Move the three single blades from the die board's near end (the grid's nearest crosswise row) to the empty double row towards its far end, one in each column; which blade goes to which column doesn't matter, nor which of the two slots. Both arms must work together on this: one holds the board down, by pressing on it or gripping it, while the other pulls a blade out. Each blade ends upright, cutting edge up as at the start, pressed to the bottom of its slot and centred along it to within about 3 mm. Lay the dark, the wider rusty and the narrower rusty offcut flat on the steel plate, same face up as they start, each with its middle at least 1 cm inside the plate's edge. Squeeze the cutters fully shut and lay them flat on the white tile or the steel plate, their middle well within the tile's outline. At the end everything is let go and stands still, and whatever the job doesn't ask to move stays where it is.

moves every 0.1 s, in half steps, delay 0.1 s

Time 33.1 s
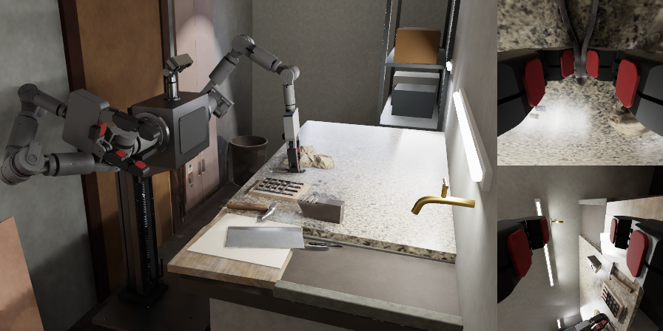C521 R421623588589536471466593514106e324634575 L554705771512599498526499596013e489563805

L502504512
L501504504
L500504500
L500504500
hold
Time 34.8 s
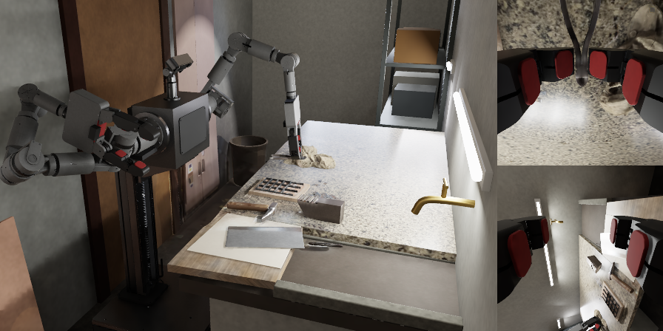C521 R421623588589536471466593514106e324634575 L555691773512599498526499597003e484560808

hold
hold
L488480472500486506498
L476460443501470515498
L473458435499468515498
L473466442498474513498
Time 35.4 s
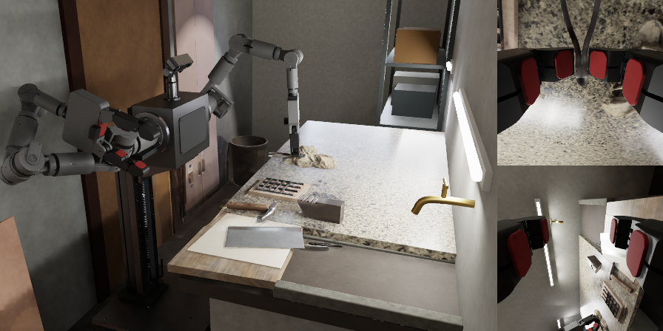C521 R421623588589536471466593514106e324634575 L551684764505600499510501599003e486562801

L481476458500482511498
L486486471500486506498
L487492475499488504498
L487490475499490504498
L488490477499490504498
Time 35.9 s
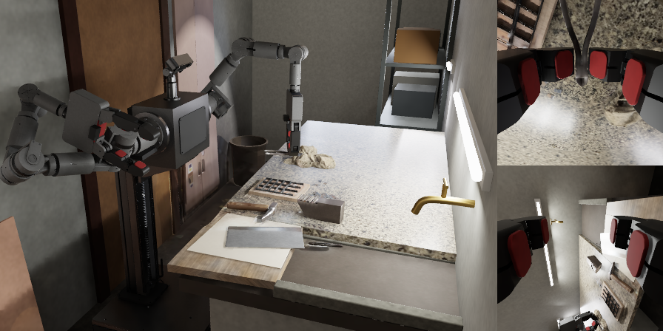C521 R421623588589536471466593514106e324634575 L548680756500600499497501600003e489566794

L489490476500488506498
L491494482499492504498
L489498481499492503498
L489496476497490503498
L488496472498490505498
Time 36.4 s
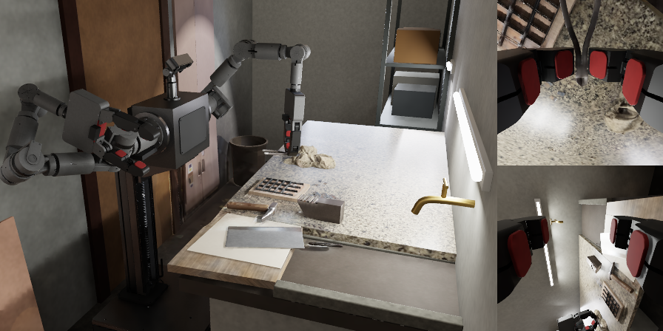C521 R421623588589536471466593514106e324634575 L545678751496600498488502599003e491568790

L487498475499490504498
L487498475499490504498
L487498475497490503498
L486498473497490503498
L489500474497492503498
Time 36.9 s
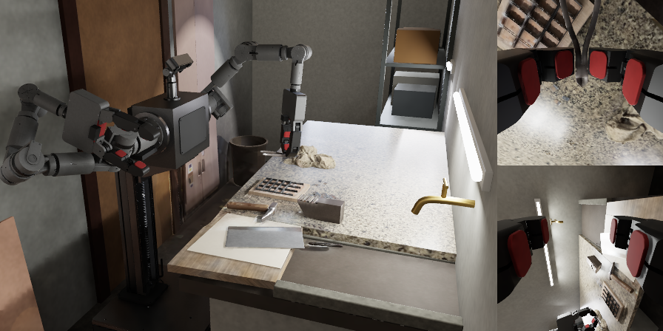C521 R421623588589536471466593514106e324634575 L542678744493600495479503598003e493570788

L489502474497492503498
L487504475499490503498
L486502473499492503498
L486502473497492503498
L489504474497490503498
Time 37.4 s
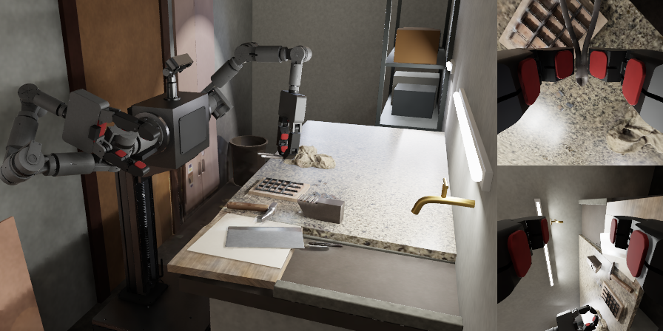C521 R421623588589536471466593514106e324634575 L539678737491599492471505596003e493571785

L489504474496490501498
L487504475496492501498
L487502475497492503498
L487502475497492503498
L486504473497492503498
